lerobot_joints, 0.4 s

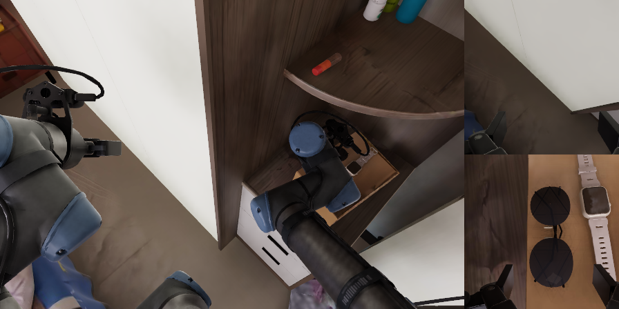R joints -64 -87 -127 -50 64 78, 489 -267 143, 27 -36 -89, -82 -58 -1, 78. L joints -45 -54 -111 -84 70 40, 379 284 414, 48 -1 -88, 0 -100 1, 88. Camera 61 7 996, 47 -1 -88, 1 -100 2
{"right_j1.pos": -64.1, "right_j2.pos": -87.3, "right_j3.pos": -127.4, "right_j4.pos": -49.9, "right_j5.pos": 63.5, "right_j6.pos": 78.3, "right_grip.pos": 89, "left_j1.pos": -45.2, "left_j2.pos": -54.0, "left_j3.pos": -111.5, "left_j4.pos": -83.6, "left_j5.pos": 69.9, "left_j6.pos": 40.0, "left_grip.pos": 100}

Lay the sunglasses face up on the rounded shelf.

{"right_j1.pos": -66.3, "right_j2.pos": -92.0, "right_j3.pos": -129.0, "right_j4.pos": -42.6, "right_j5.pos": 63.7, "right_j6.pos": 75.8, "right_grip.pos": 85, "left_j1.pos": -45.2, "left_j2.pos": -54.0, "left_j3.pos": -111.5, "left_j4.pos": -83.6, "left_j5.pos": 69.9, "left_j6.pos": 40.0, "left_grip.pos": 100}
